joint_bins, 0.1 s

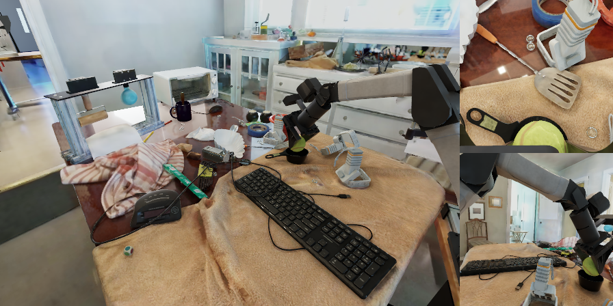R joints -28 129 111 -36 -1 -1, 483 -250 79, 52 -26 -81, -45 -89 -1, 59. Camera 303 536 489, 45 -74 -50, -86 -52 -1

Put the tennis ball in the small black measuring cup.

128 128 127 129 128 128 140
